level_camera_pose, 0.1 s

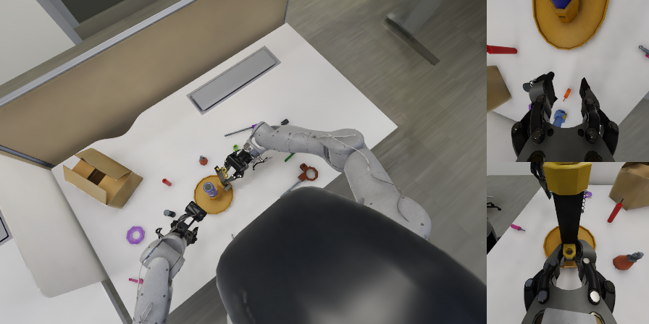R -80 917 213, -70 25 -67, -69 1 72, 23. L -199 909 38, 8 90 43, 78 21 -59, 44. Camera 1007, 0 95 30, 100 0 0
R480729303430525433431501572023 L450727259508590543578521441044

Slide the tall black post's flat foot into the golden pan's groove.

R480730304431526432430501572005 L448728259501595531572521434040
